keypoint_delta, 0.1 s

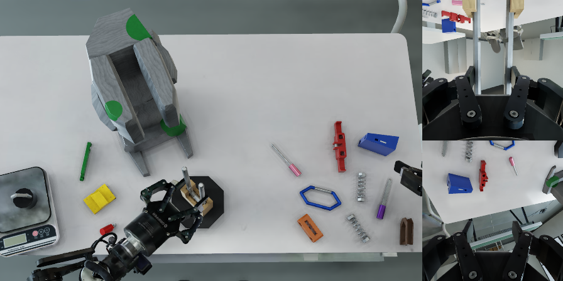R 401 914 212, -37 73 57, -93 -34 -17, 67. L -35 980 174, 68 27 68, -71 1 70, 54. Camera 1183, 0 96 28, 100 0 0

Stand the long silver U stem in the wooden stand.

R500500500505502501496499499 L501508499491499510509497492
